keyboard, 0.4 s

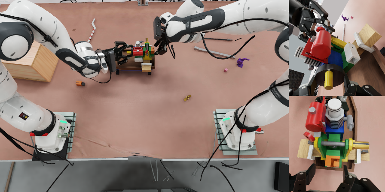R 67 845 632, -44 90 0, 0 0 100, 58. L -78 867 640, 89 22 41, 2 86 -50, 56. Camera 1027, 0 93 37, 100 0 0

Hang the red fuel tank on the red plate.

R> a2 f4 L> x40
